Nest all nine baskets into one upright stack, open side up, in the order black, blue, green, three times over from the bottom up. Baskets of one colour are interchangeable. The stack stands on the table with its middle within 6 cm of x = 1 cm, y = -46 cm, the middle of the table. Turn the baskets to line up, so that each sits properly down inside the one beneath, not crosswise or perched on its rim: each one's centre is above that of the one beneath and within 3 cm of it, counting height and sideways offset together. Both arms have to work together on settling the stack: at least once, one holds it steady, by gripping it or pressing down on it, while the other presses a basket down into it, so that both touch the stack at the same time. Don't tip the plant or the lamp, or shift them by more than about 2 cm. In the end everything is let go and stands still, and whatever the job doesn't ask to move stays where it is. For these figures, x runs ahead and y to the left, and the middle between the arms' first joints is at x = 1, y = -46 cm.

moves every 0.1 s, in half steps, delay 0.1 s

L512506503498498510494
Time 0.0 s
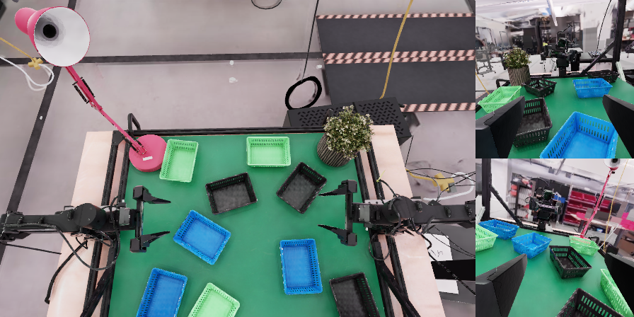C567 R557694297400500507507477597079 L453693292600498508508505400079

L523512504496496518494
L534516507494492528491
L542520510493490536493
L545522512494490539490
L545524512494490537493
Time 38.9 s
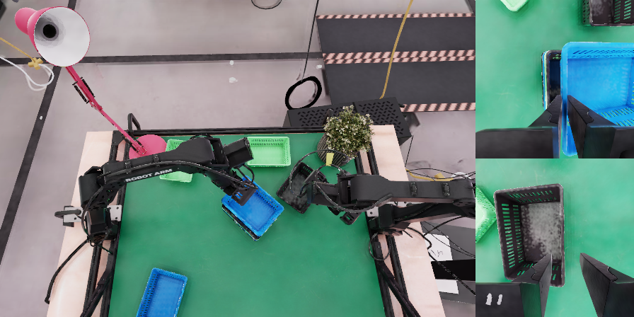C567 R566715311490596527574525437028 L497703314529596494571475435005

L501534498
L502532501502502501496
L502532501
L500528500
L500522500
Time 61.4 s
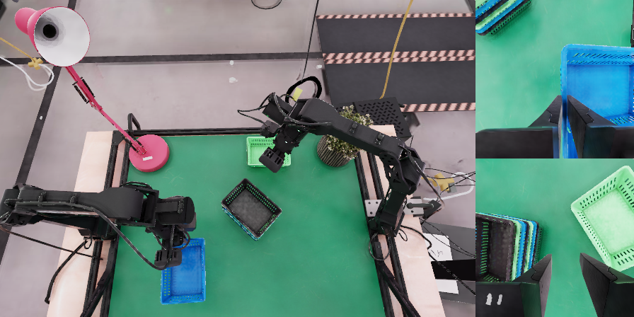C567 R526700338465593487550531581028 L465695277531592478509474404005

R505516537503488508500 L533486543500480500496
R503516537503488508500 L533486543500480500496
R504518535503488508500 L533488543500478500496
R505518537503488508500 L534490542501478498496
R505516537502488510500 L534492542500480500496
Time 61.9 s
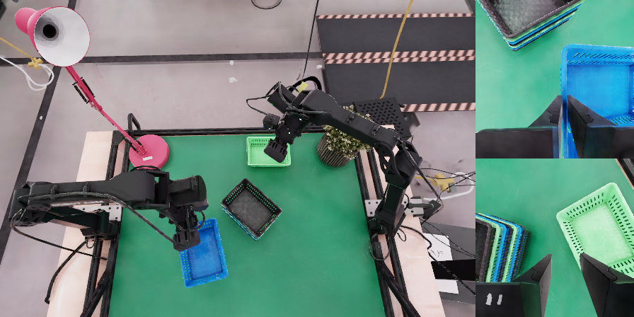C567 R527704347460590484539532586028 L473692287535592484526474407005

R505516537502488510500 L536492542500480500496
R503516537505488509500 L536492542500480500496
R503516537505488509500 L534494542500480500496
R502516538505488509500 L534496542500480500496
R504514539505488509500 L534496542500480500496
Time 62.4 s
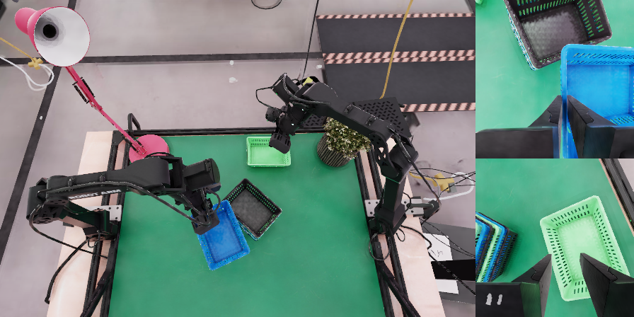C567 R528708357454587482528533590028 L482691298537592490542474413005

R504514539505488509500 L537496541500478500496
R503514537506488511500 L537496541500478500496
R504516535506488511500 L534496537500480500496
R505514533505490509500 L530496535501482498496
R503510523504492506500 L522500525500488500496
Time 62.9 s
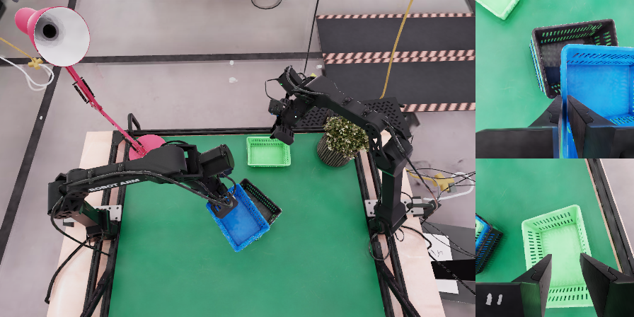C567 R529712366449584481516531594028 L491690307538592497556474422005

R501508518504492506500 L518498519500488500496
R501508518505492504500 L517498516500488500496
R502506516505492504500 L516498518500488500496
R501504512503496503500 L512500512500492500496
R500504509503496503500 L508500510500494500496
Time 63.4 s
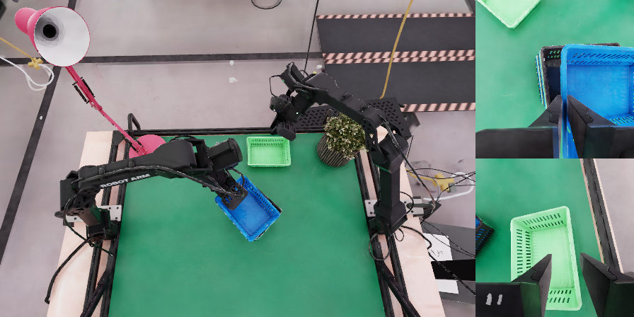C567 R530714370446582480509528596028 L495690312538592501564474428005

R500504509503494503500 L507498508500494500496
R500502509503494503500 L507498508500492500496
R502502510502496505500 L507500510502492501496
R501504507 L506500507
R499504506501496503500 L506498505501496498496
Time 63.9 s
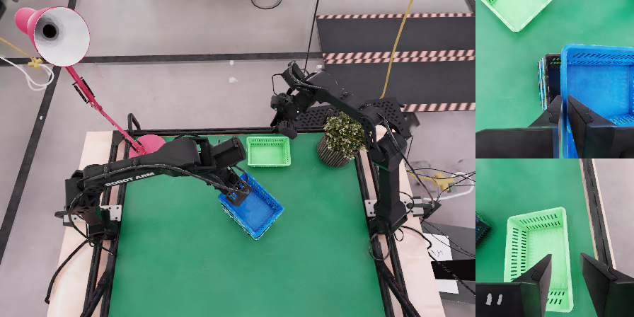C567 R530715372444580480504527596028 L497690314538593503568475431005

R501504507504494502500 L506500507498494499496
R500500504 L505500504
hold
hold
hold
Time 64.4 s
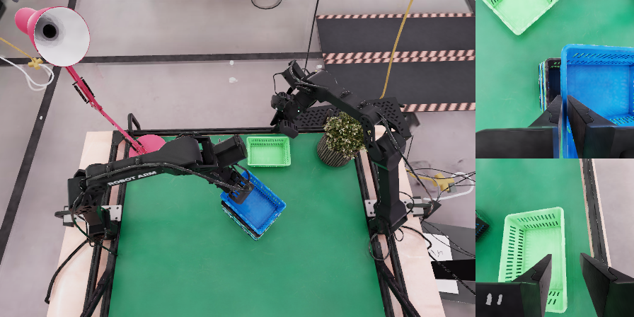C567 R530715374444580479501526597028 L498690315538593504570474433005

hold
R497518497 L498516499
R493534492 L497530497503500499496
R492544490 L498538499
R489544491497500501500 L500536500
R487538490 L500534500
R491534491 L500534500501498498496
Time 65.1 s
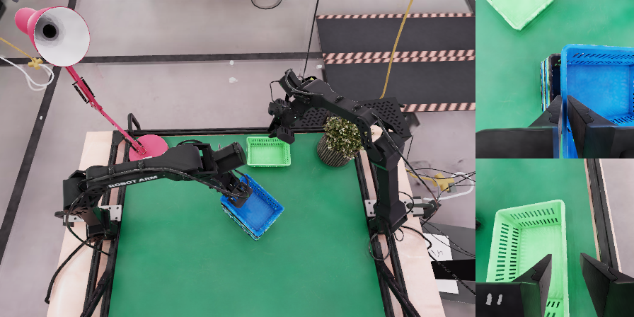C567 R528724372443580479501526596028 L497698314538592505570475433005

R494526493500500500495 L500526500
R494520495500500500495 L500520500
R497514497 L498512499
R496508498 L499508502
R498504499500500500476 L500502500500500500515
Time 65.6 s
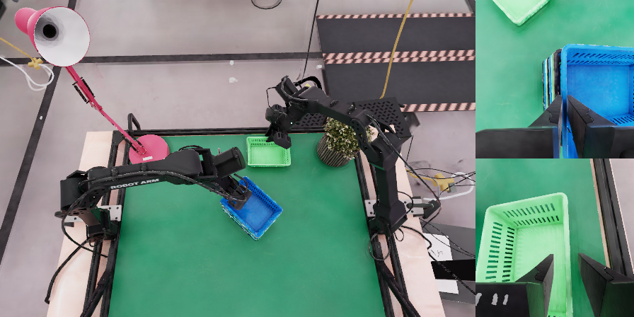C567 R526729370443579478501527596024 L497703314539592506570475434005

R500504500500500500476 L500498500500500500515
R500504500500500500489 L500498500500500500516
L500500500500500500507
R501486498 L497492501500500500508
R501472498 L495484502500500500506
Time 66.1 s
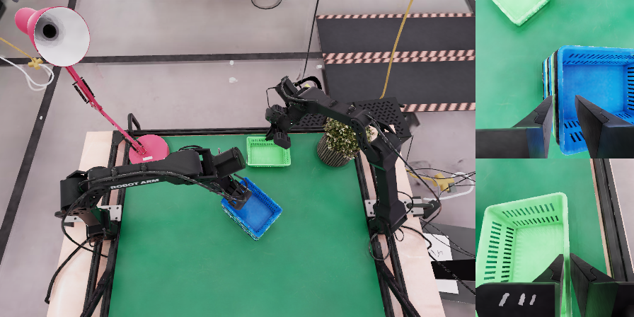C567 R526729370443579478501527596005 L497703314539592506570475434023

R502444501 L478456499
R500418500 L459434499
R501414498 L442432493
R502422496 L432446489
R502456501 L458474492
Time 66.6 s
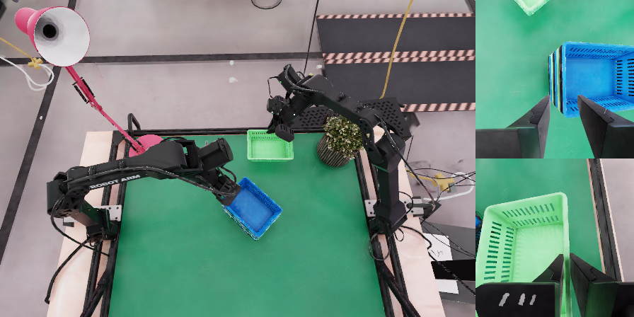C567 R526714370443579478501527596005 L488691314539592506571474434027

R500484500 L486492498
hold
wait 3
R502488496500504500496 L497502501
R503474493500508500496 L497500503502500501500
R502458486500512500496 L494502504504498500500
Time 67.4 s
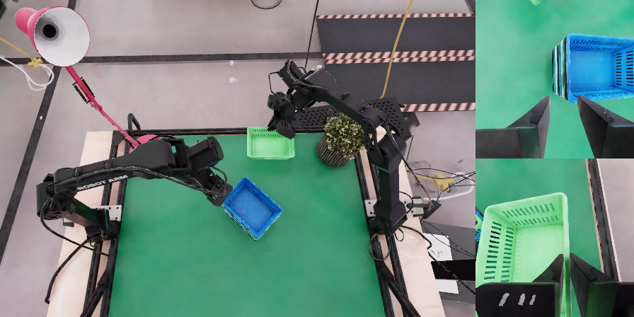C567 R526709369443580479502527596005 L485689313539592506570475434027

R500450480502516501496 L492502503
R498452471500518500496 L489504504504498500500
R496454465500516500496 L489502504
R494460460499516502496 L489502506504500500500
R495464456499516502496 L489504504
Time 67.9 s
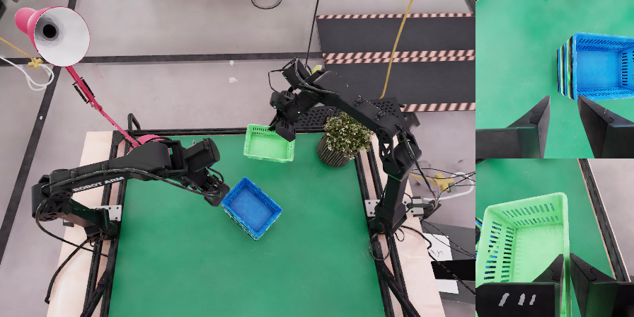C567 R526697363441580487515527595005 L483689314539592509571477434027

R493470453502518501496 L491502505504500500500
R492474450502518501496 L491502505504498500500
R492478450500518500496 L490502507
R492480450499516502496 L489504504504498500500
R490484445499516502496 L489504506
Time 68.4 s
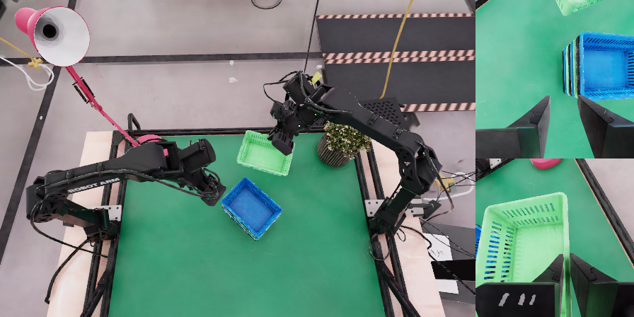C567 R524691350440580497529526592005 L480690315539591512571479433027

R490488445500518500496 L489504506504500500500
R490490445500518500496 L490502507504500500500
R491490446500516500496 L491502505504498500500
R490494445499516502496 L491502505504498500500
R490494443499516502496 L489502504
